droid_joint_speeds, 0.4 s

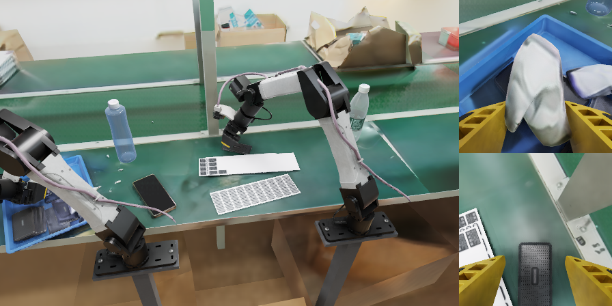R joints 29 127 95 -34 -16 -31, 428 -9 47, 21 44 -87, 90 -44 -1, 72. L joints 66 128 90 -55 47 94, 277 616 38, 65 -34 -68, -46 -89 1, 60. Camera -497 141 754, 76 -12 -64, -16 -99 0

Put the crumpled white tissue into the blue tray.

[0.00, 0.00, 0.00, 0.00, 0.00, 0.01, 0.24, 0.00, 0.02, 0.02, -0.03, 0.01, 0.01, 0.47]
